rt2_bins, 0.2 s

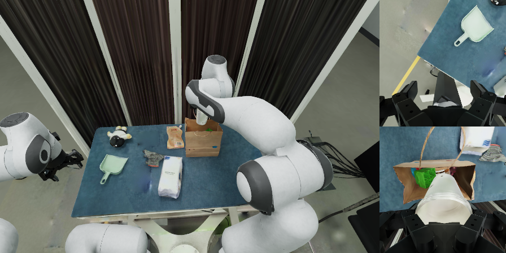R 571 -98 358, 13 8 -99, 2 100 8, 66. L 254 466 344, 0 0 -100, 60 -80 0, 85. Camera -116 -2 1090, 63 -3 -78, -3 -100 2

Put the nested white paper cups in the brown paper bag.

0 128 135 127 122 120 132 57 128 128 128 128 128 128 0
